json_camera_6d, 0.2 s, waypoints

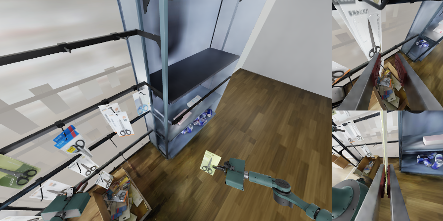R 290 331 669, -78 2 62, 55 -46 70, 2. L -450 403 612, -6 -25 97, 99 -10 4, 21. Base. Camera 1383, 0 -68 -73
{"right": {"position": [0.290, 0.331, 0.669], "rotation": [-0.299, -0.886, -0.354, 0.546, -0.464, 0.698], "gripper": 0.002}, "left": {"position": [-0.450, 0.403, 0.612], "rotation": [-0.091, -0.962, -0.258, 0.994, -0.105, 0.038], "gripper": 0.021}, "base": [0.000, 0.000, 0.000]}

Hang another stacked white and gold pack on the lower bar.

{"right": {"position": [0.290, 0.331, 0.669], "rotation": [-0.299, -0.886, -0.355, 0.546, -0.464, 0.698], "gripper": 0.000}, "left": {"position": [-0.474, 0.387, 0.580], "rotation": [-0.118, -0.952, -0.282, 0.983, -0.152, 0.103], "gripper": 0.022}, "base": [0.000, 0.000, 0.001]}
